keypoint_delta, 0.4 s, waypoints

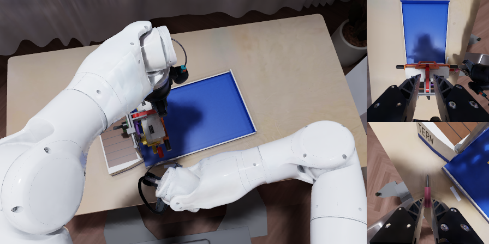R -55 961 104, -24 97 9, 38 0 92, 12. L -71 757 306, 0 100 0, 31 0 -95, 23. Camera 999, 0 95 32, 100 0 0

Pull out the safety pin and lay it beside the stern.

R500504501504501511495500488 L500500500501500496499500504
